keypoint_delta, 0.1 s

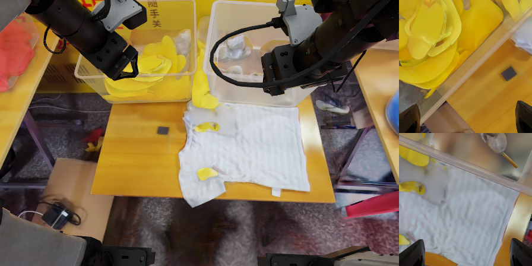R 153 331 274, -9 94 34, 97 0 25, 71. L -171 340 342, 16 93 34, 74 11 -67, 78. Camera 551, -2 89 45, 100 2 0

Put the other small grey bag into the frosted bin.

R500500500496500499504500501 L500494476484508504469496498
